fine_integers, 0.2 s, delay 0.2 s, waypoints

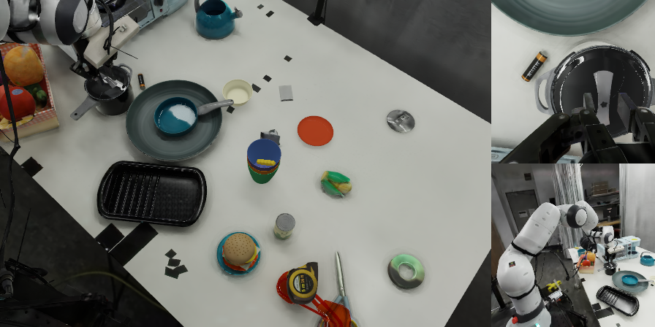R 684 155 108, 0 -1 -100, -98 21 0, 30. Camera 192 -431 929, 43 17 -88, 39 -92 1
68419,15486,10798,19719,-24422,84,3012

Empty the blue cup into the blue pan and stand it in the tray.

68277,15470,11035,19612,-24508,83,4803
